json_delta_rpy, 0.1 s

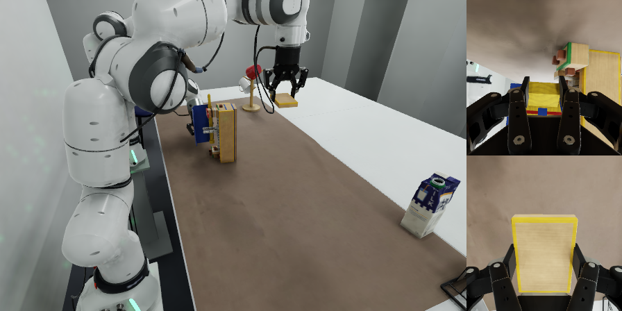R 562 -198 368, 0 0 -100, 99 -16 0, 64. L 361 170 68, -2 -85 -52, 100 1 -7, 39. Camera 146 -903 647, 28 80 -53, 95 -33 0

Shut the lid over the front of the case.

{"right": {"grip": 0.27}, "left": {"position": {"x": 0.0, "y": -1.1, "z": -0.4}, "grip": 0.00}}
